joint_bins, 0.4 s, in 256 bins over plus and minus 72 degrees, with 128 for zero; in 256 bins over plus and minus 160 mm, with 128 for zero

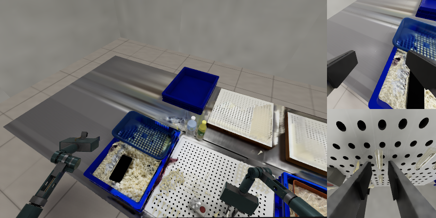R joints -89 62 64 -71 46 82 38, 271 -345 33, -37 20 -90, -48 -88 0, 26. L joints -79 -89 103 -102 16 45 -17, 596 407 230, 74 0 -68, -2 -100 -3, 80. Torso joints 392. Base. Camera 106 0 982, 69 -1 -72, -1 -100 0

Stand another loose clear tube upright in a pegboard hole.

129 131 128 135 127 124 125 70 128 128 128 128 128 128 128 255 128 128 128 128
